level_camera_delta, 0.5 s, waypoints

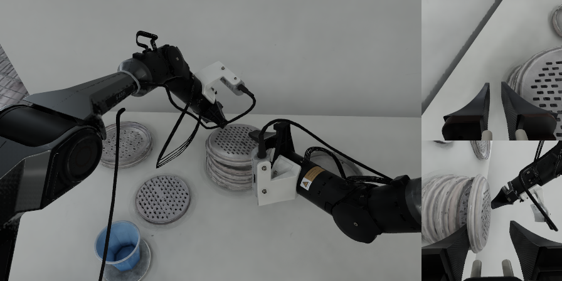R 106 373 349, -52 29 80, -16 -96 24, 59. L 27 406 485, 50 81 32, 53 1 -85, 16. Camera 496, 2 71 70, 100 -3 0

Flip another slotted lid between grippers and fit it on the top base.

R500501500499500500501 L506501490499500500501
